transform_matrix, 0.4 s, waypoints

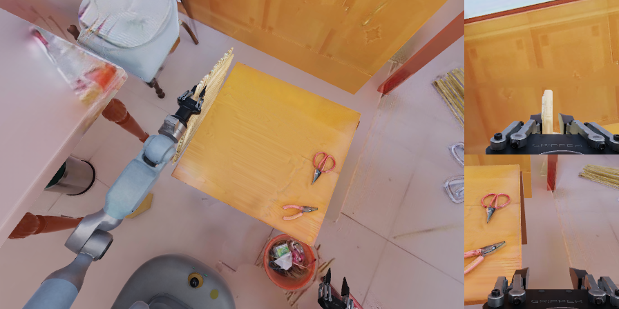R 456 -405 154, 79 -5 -62, -6 -100 0, 50. L 828 294 206, 99 5 -15, 2 -98 -20, 22. Camera 460 -28 958, 23 13 -96, 47 -88 0
right matrix: 0.614 -0.061 0.787 0.456 -0.039 -0.998 -0.047 -0.405 0.788 -0.002 -0.616 0.154; gripper: 0.050
left matrix: 0.161 0.018 0.987 0.828 -0.196 -0.979 0.050 0.294 0.967 -0.201 -0.154 0.206; gripper: 0.022

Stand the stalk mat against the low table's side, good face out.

right matrix: 0.614 -0.061 0.787 0.456 -0.039 -0.998 -0.047 -0.405 0.788 -0.002 -0.616 0.153
left matrix: 0.156 0.019 0.988 0.822 -0.208 -0.977 0.052 0.287 0.966 -0.213 -0.149 0.183; gripper: 0.000
